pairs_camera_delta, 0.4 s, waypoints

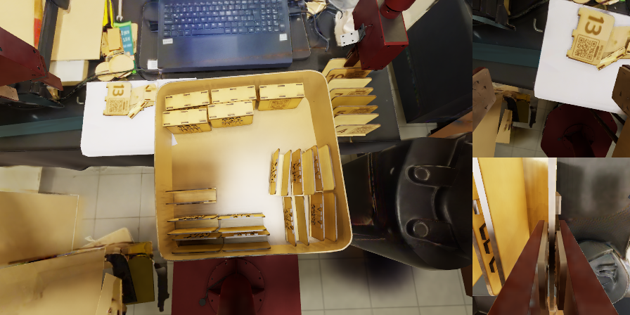R 275 -232 540, 0 22 98, -3 -98 22, 2. L -373 -128 412, -6 1 100, 97 -26 6, 74. Base. Head 0 78. Camera 558, 0 -21 -98

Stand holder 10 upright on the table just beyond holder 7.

R: position x=-2 y=+2 z=+12 rotation rx=+0.2 ry=-0.1 rz=+0.0 grip=+13 | L: position x=+0 y=+0 z=+1 rotation rx=+0.0 ry=+0.2 rz=+0.1
